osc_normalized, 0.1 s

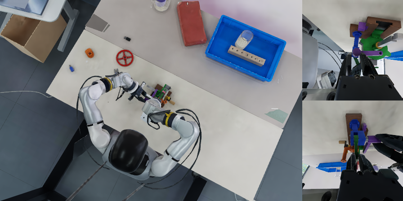R 274 -7 148, 41 -5 -91, 15 99 1, 7. L 263 52 113, -17 -72 -67, 98 -12 -13, 18. Camera 49 -72 1468, 16 7 -98, 40 -91 0

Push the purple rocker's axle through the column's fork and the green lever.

[0.000, 0.000, 0.000, 0.000, 0.000, 0.000, 1.00, 0.000, -0.011, 0.001, 0.000, 0.000, 0.000, 1.00]
